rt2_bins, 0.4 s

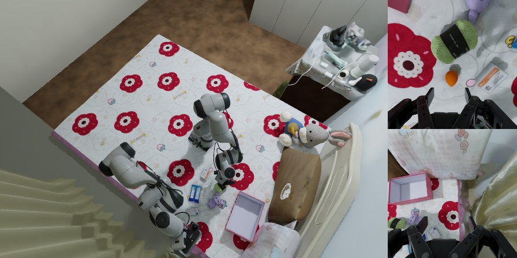R 352 -359 432, 48 0 -88, -1 -100 -1, 90. L 261 134 109, -15 18 -97, -74 -68 -1, 70. Camera 296 -279 1729, -24 32 -91, 80 60 0

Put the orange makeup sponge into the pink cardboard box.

0 128 128 128 128 128 128 0 127 130 122 129 128 127 54
